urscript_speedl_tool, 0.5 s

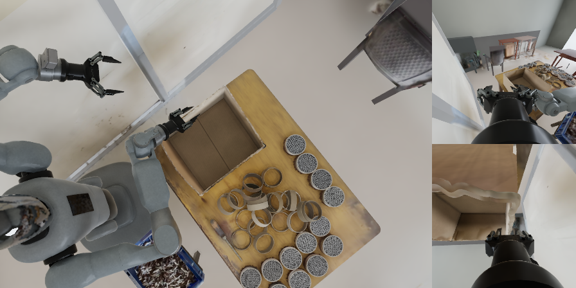R -96 1237 312, 66 48 58, -64 -4 76, 42. L -314 951 357, 80 59 10, 13 0 -99, 101. Camera 1391, 0 99 14, 100 0 0

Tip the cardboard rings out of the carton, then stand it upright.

speedl(in_tool([-0.032, 0.002, -0.040, 0.00, 0.00, 0.00]), a=5) # right
rq_move(141) # right
speedl(in_tool([0.000, 0.000, 0.000, 0.00, 0.00, 0.00]), a=5) # left
rq_move(0) # left
